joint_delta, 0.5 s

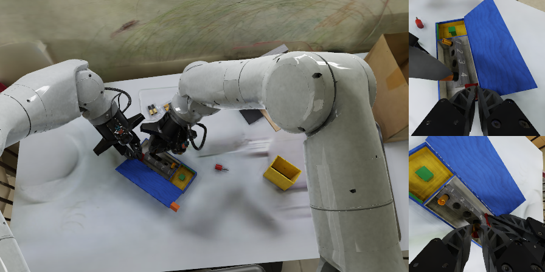R joints 17 -91 -65 -79 11 -40 -4, 381 73 47, -23 51 -83, 5 86 52, 13. L joints -6 -65 51 -68 -41 -39 -61, 371 126 27, -45 -32 -84, -58 82 0, 0. Camera 102 -4 864, 34 -6 -94, -12 -99 2

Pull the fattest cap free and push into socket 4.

R497497501495501510500513
